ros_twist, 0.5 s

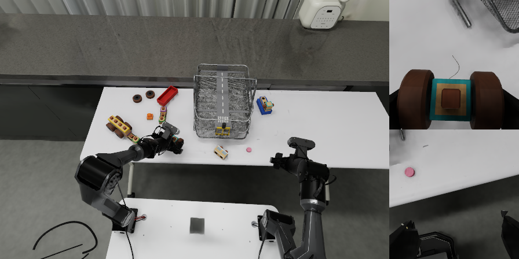R 196 -328 199, 49 -8 -87, -20 -98 -2, 80. L 339 123 70, 57 -31 -76, -50 -86 -2, 75. Camera -130 -2 938, 52 3 -85, 5 -100 -1

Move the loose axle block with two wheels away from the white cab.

right_twist: {linear: {x: 0.001, y: -0.001, z: -0.001}, angular: {x: 0.00, y: 0.00, z: 0.00}}
right_gripper: {position: 0.080}
left_twist: {linear: {x: 0.018, y: 0.036, z: -0.013}, angular: {x: 0.01, y: 0.01, z: -0.05}}
left_gripper: {position: 0.062}
